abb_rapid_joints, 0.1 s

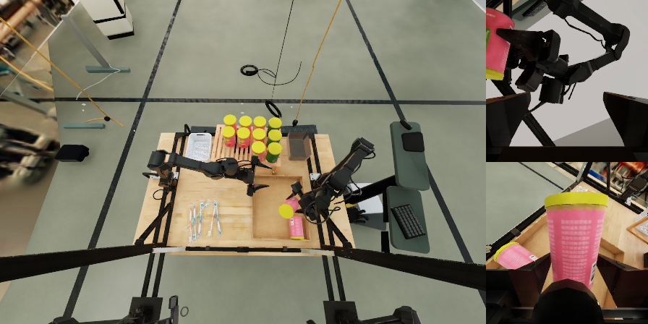R joints 47 50 39 -37 21 4, -146 -242 168, -21 69 -70, 84 49 23, 68. L joints -4 106 76 25 1 32, -42 -112 294, -9 -99 -9, 85 -12 52, 79. Camera -287 -8 1014, 40 2 -91, 1 -100 -1
T_ROB_R: MoveAbsJ [46.8,50.0,39.0,-36.8,20.7,3.6], vmax, fine, tool0;
T_ROB_R: g_MoveTo 67.6;
T_ROB_L: MoveAbsJ [-3.6,106.0,75.8,25.1,0.8,31.5], vmax, fine, tool0;
T_ROB_L: g_MoveTo 78.8;

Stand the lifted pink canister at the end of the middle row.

T_ROB_R: g_MoveTo 57.4;
T_ROB_L: MoveAbsJ [-7.1,118.6,81.5,31.8,8.2,40.8], vmax, fine, tool0;
T_ROB_L: g_MoveTo 79.8;
